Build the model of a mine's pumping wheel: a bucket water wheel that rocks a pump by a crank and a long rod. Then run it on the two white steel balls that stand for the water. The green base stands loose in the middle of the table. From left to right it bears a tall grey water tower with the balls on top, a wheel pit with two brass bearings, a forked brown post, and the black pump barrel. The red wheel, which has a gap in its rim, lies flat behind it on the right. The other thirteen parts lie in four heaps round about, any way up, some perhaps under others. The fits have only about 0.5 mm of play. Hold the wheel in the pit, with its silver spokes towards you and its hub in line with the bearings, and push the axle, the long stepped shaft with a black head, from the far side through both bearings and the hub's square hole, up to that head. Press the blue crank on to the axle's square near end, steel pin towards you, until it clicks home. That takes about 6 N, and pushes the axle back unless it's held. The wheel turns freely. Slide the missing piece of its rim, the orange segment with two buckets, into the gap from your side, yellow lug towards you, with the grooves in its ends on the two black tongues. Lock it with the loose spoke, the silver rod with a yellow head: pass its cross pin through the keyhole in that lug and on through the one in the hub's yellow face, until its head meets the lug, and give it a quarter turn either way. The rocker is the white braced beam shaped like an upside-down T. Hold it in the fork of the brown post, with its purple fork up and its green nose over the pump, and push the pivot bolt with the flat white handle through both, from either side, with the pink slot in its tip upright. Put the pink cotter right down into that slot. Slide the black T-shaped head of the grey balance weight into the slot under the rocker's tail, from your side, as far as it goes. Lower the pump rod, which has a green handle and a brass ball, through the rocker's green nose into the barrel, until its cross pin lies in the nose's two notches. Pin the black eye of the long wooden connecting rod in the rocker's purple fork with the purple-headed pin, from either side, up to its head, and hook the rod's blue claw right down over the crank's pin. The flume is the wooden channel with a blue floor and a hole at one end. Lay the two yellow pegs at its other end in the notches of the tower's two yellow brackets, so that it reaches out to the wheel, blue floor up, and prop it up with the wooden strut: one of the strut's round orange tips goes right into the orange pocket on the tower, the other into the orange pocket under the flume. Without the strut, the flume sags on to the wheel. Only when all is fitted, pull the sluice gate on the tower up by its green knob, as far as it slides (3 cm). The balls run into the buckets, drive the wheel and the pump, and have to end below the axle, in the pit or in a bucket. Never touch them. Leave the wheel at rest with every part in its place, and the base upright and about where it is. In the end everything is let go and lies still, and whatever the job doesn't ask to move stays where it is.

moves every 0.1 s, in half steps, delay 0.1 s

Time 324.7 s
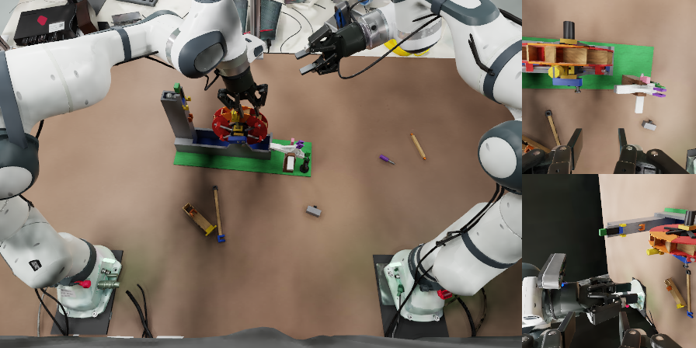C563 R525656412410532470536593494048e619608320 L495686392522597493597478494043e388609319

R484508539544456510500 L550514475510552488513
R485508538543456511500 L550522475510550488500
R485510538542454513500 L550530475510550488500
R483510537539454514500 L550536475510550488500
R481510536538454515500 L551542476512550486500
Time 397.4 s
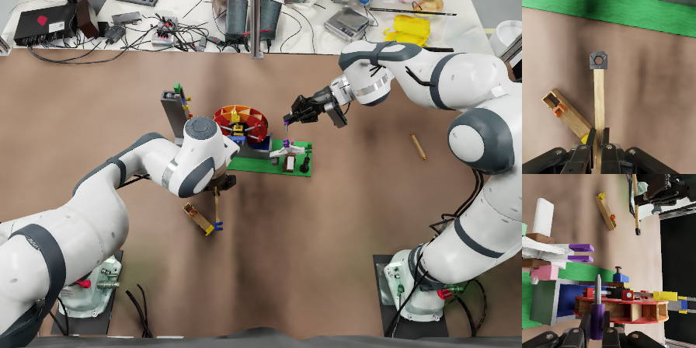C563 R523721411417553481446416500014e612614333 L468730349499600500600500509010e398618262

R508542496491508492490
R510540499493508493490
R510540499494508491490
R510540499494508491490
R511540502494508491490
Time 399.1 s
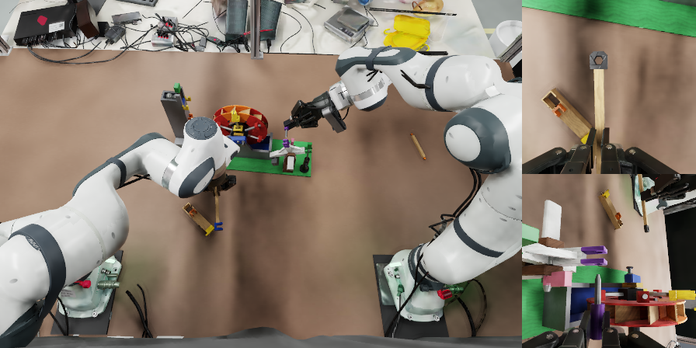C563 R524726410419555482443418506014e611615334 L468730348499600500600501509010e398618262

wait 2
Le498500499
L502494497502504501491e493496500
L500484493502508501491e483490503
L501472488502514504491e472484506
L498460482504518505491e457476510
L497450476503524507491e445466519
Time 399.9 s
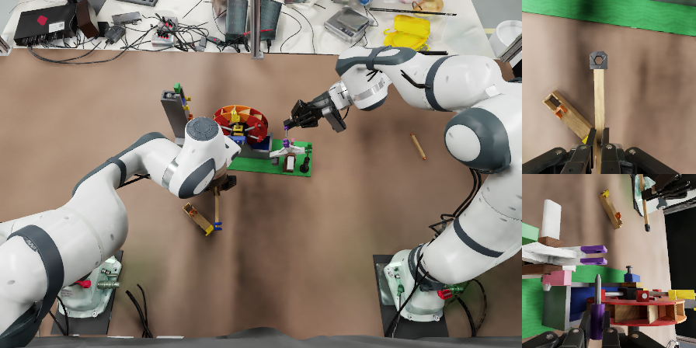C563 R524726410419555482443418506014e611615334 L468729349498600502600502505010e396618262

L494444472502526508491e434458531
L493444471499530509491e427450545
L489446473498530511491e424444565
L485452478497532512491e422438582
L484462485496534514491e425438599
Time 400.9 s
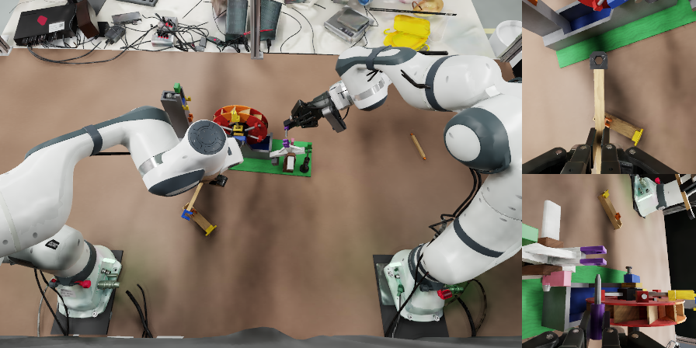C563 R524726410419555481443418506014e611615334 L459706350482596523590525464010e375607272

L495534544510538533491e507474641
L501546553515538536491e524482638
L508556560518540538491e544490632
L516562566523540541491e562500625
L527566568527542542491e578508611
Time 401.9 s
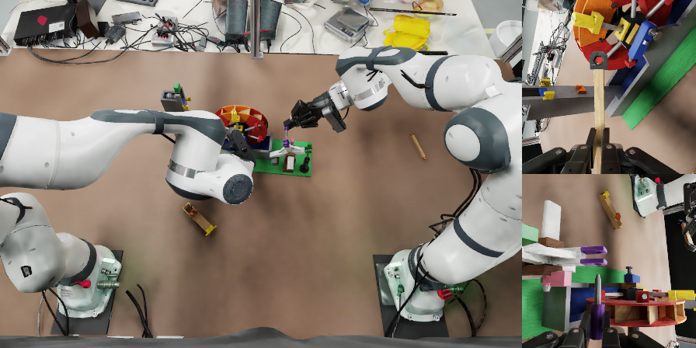C563 R524726410419555481443418506014e611615334 L460708377467564569539576448010e382605302

L591538548547548538491e613538517
L597530538549548535491e612542502
L602524527548548532491e608542490
L604518516548546529491e600542480
L604514506545544527491e594542473
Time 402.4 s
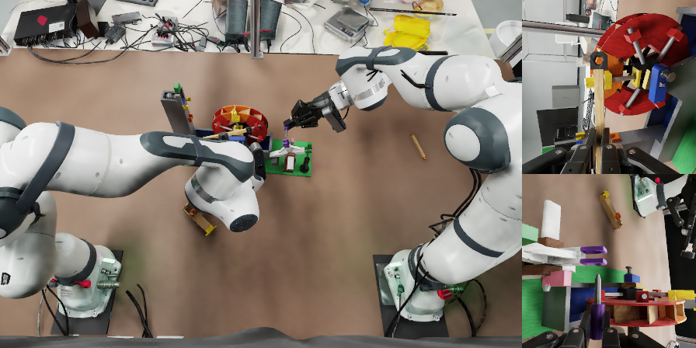C563 R524726410419555481443418506014e611615334 L474706388480534592509594467010e395609305

L602512498544542524491e586542468
L598512490539540521491e577540467
L586516485536536519491e570538467
L576520483529530517491e563536467
L563524481523526513491e555532471
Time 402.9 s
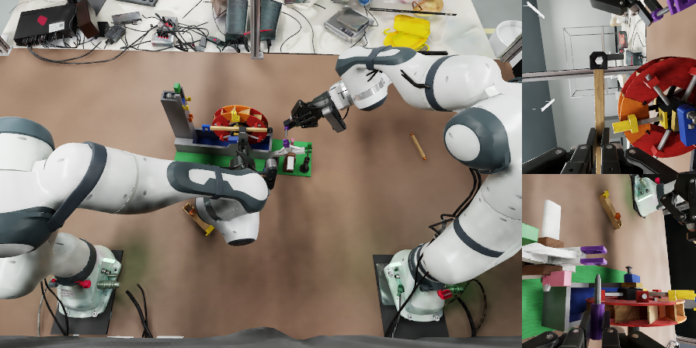C563 R524726410419555481443418506014e611615334 L489700389499509600493599491010e404612301

L549532484517520511491e547528476
L535536487512516508491e539524480
L525540488507512507491
L519542489506510506491
L519544489506510506491
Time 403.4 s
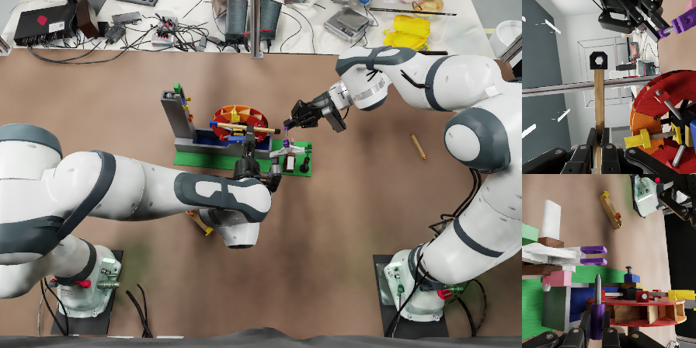C563 R524726410419555481443418506014e611615334 L494698388505502600490600498010e407614299

L518544488506510506491
L515544488504508505491
L511538491501506506491
L507524497
L503510502
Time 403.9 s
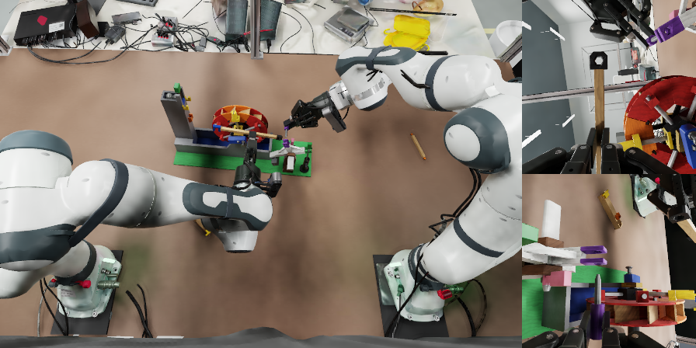C563 R524726410419555481443418506014e611615334 L496703386509499600488599502010e410616297

L501498506
L499492504
L499492502
L496494499
L494496498
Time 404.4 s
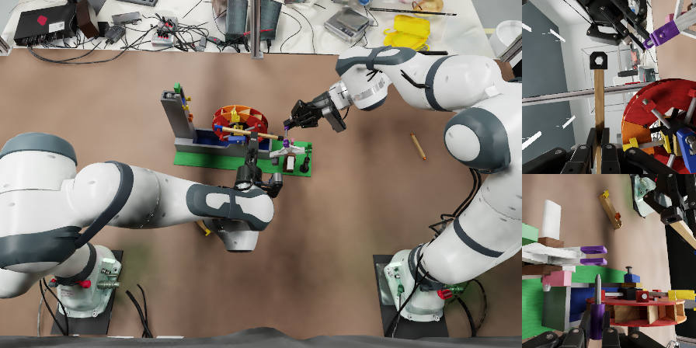C563 R524726410419555481443418506014e611615334 L497704387509499600488599502010e411617297

L492498497
L492498497
L494514520
L496526538
L496532546
L502540547
L509544537
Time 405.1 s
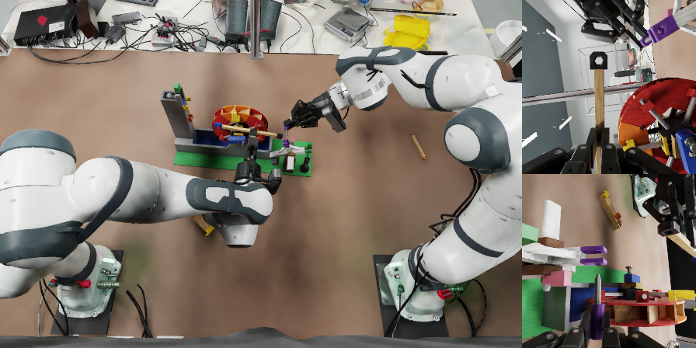C563 R524726410419555481443418506014e611615334 L496705391509502600487599499010e411617298

L517546528
L524544518507500497491
L526540512507500497491
L528538509507500497491
L524536507
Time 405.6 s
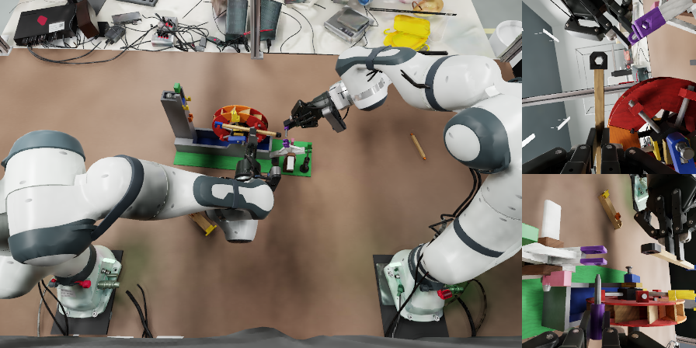C563 R524726410419555481443418506014e611615334 L496710394509502600486599499010e415620299

L523534505
L520534506
L518532505
L516528505
L514524504
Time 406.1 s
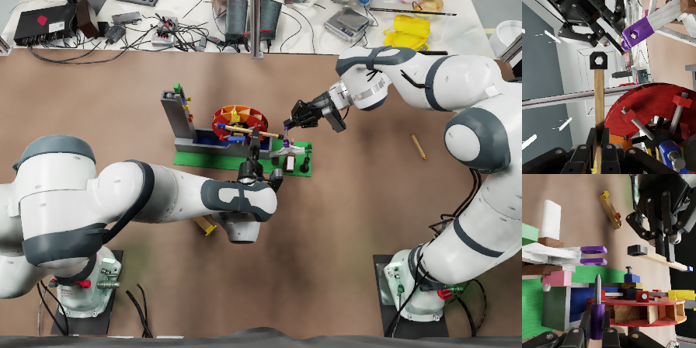C563 R524726410419555481443418506014e611615334 L498713395509501600486599500010e418622299

L512520503
L509520504
L508518503
L505514503
L501508503
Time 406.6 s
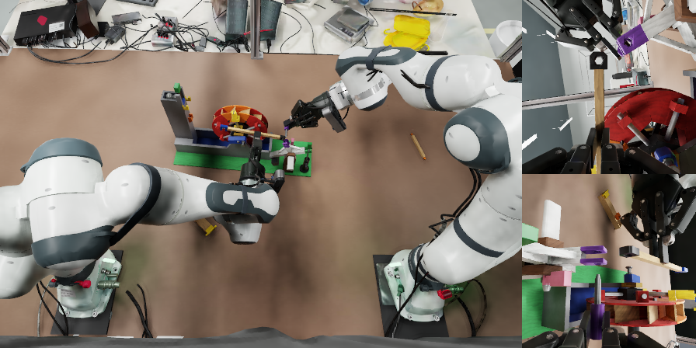C563 R524726410419555481443418506014e611615334 L500715395510500600487599501010e420624299

hold
L494496498
L492492497
L492494497
L492494497
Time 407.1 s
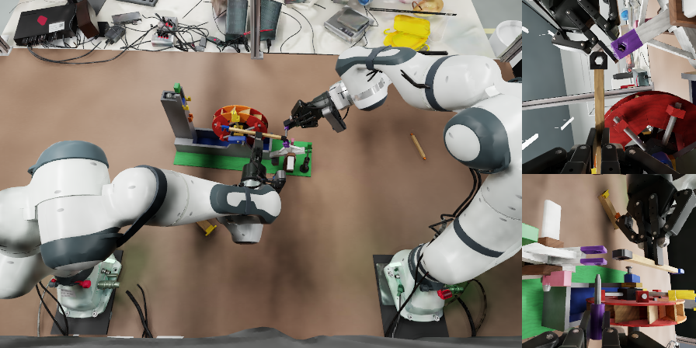C563 R524726410419555481443418506014e611615334 L500717396509499600487599502010e422626299

L492496497
L495496497
L495496497
L497496498
L497494498
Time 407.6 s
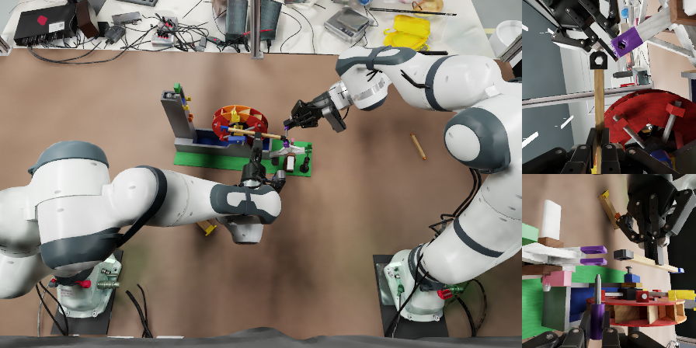C563 R524726410419555481443418506014e611615334 L500717396509499600488599502010e422626299

L497496498
L497498498
L497500498
L497502498
L496502499
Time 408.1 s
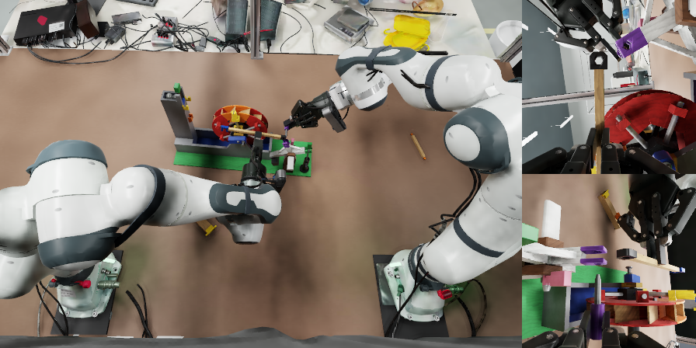C563 R524726410419555481443418506014e611615334 L500716395508500600488599501010e421625299

L496502499
hold
hold
hold
hold
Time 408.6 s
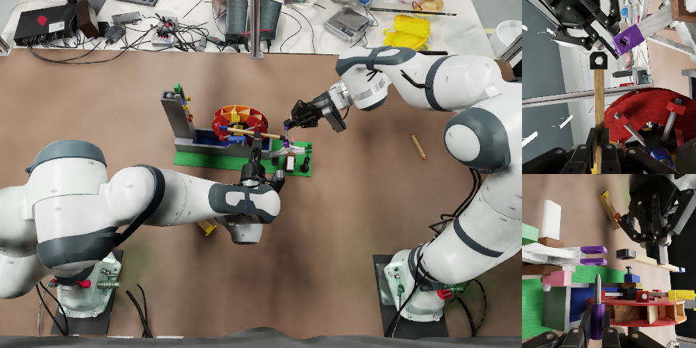C563 R524726410419555481443418506014e611615334 L499716395508500600488599501010e421625299

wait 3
R501500496 L503504499
R500500493 L504508498498500499491
R501500488 L504510498
R501498484 L506514499
R500498481 L504514501
R500498478 L504512501
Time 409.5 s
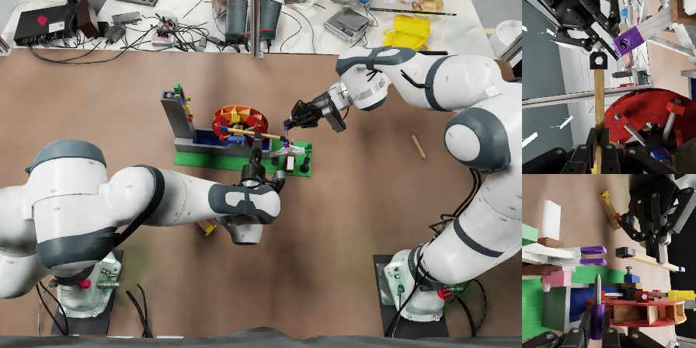C563 R524726410419555481443418506014e611615334 L500716395509500600487599501010e421625299

R502500479 L503512502
R502498479 L503512502
R502498482 L503512502
R502496482 L503512502
R503496485 L503510502
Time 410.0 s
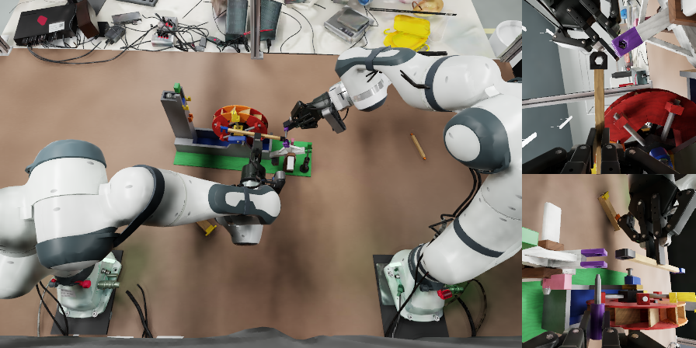C563 R524726409419555481443418506014e611615334 L500716395509501600488599500010e421625299

R503496485 L503508502
R503494485 L505508503
R502492489 L505506503
R502490494 L505506503
R501492498 L505504503
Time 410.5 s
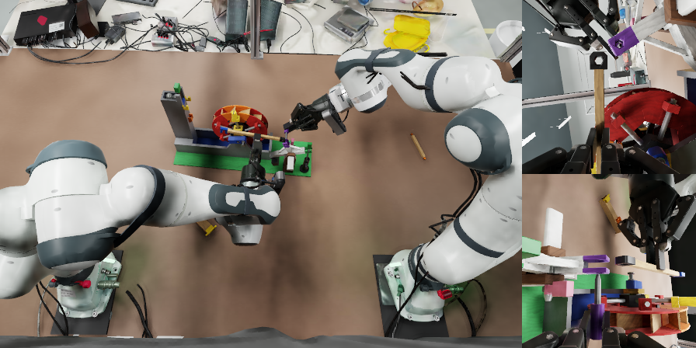C563 R524727407419555480443418506014e611615334 L499717395508501600487599500010e421625299

R501496503 L505500503
L505498503
R498502503 L503498502
R497502505
R498502503
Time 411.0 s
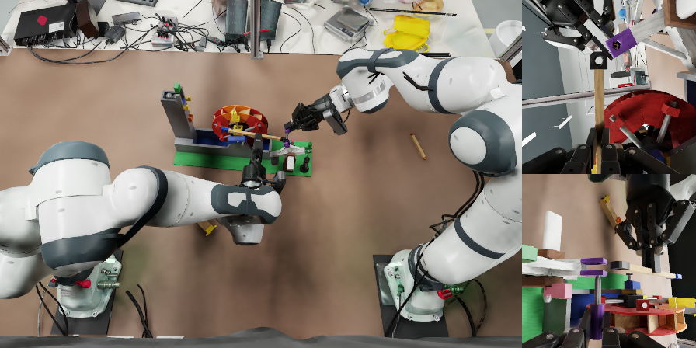C563 R524726407419556481443418505014e612614332 L500718395508501600488599500010e422626299

R498502503
R498502503
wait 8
L500500500
L502500501
hold
hold
hold
hold
L502502501
L503504499
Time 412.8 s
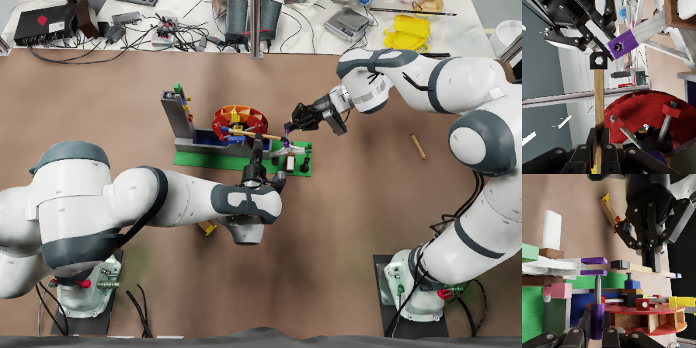C563 R524726407419555481443418506014e612614332 L500718395508501600488599500010e422626299

L503504499
L504506501
L504504501
L504502501
L504500501
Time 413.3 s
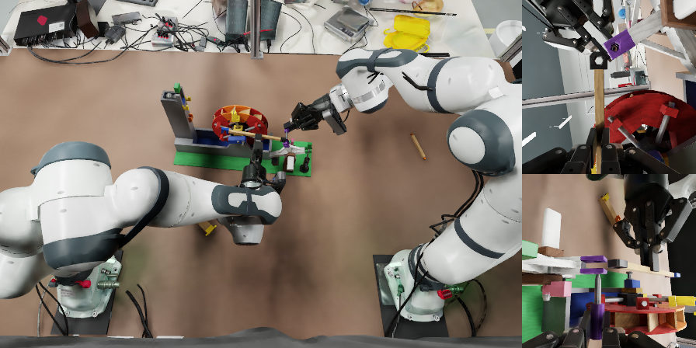C563 R524726407419555481443418505014e612614333 L500718395508501600488599500010e423627299

hold
L503502499
L503504499
L503506499
L503506499
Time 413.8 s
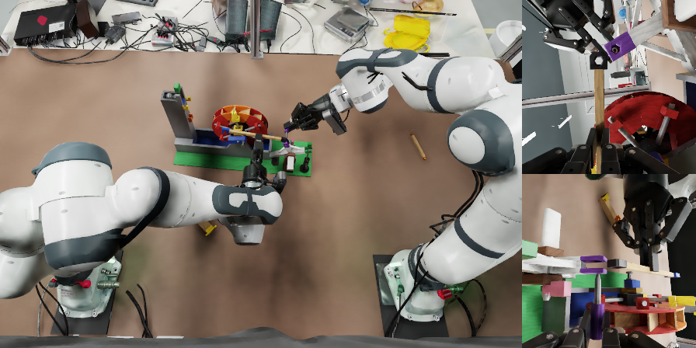C563 R524726407419555481443418505014e612614333 L501718395508501600488599500010e423627299

L503504499
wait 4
L500502500
L502504501
L503506499
L503510499
L504512501
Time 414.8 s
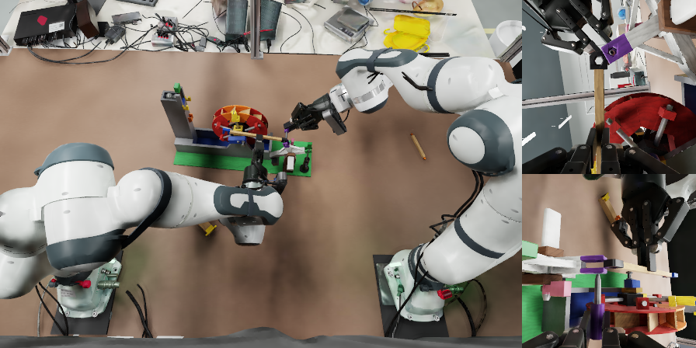C563 R524726407419555481443418505014e612614333 L501719395508501600488599500010e424628299

L506514499
L506514499
L506514499
L507512500
L507512500
